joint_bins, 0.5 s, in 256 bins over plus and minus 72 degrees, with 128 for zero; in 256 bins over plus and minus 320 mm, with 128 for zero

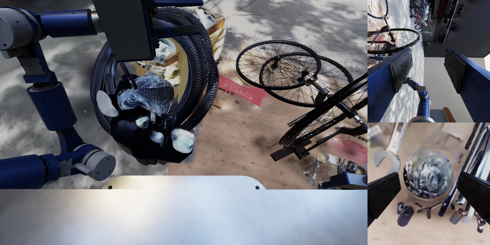R joints -106 41 111 -55 60 64 -36, 311 -724 46, 8 -1 -100, -14 -99 0, 82. L joints -124 -116 103 -119 -55 89 -65, 477 -19 742, 12 -99 0, 0 0 100, 45. Torso joints 16. Base. Camera 120 2 918, 54 0 -84, 0 -100 0

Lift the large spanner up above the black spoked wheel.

130 130 127 131 127 124 126 237 128 128 128 128 128 128 128 132 128 128 128 128
